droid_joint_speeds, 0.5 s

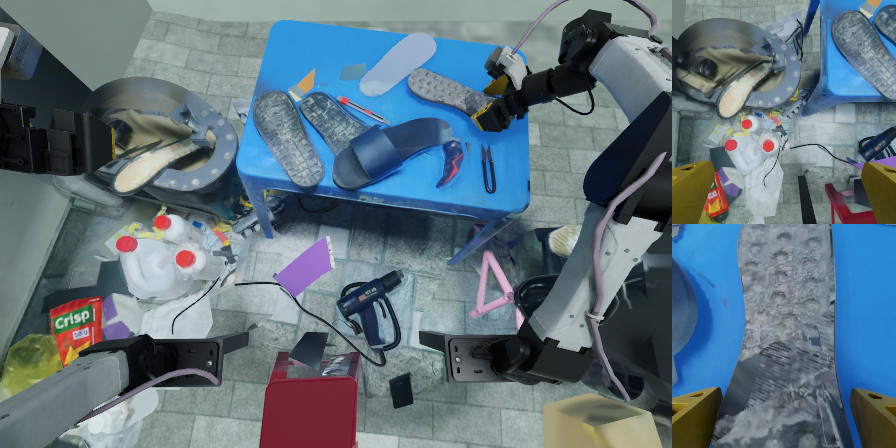R joints -14 143 120 -59 -38 -71, 520 -333 33, 26 58 -77, 87 -49 -7, 80. L joints 6 75 89 -75 6 14, 292 322 285, 50 -5 -86, -15 -99 -3, 94. Camera 85 -1 609, 28 -1 -96, -1 -100 1

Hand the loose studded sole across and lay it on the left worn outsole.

[0.07, -0.05, 0.30, -0.40, -0.03, -0.17, 0.59, -0.28, 0.02, -0.32, 0.44, 0.06, 0.17, 0.00]
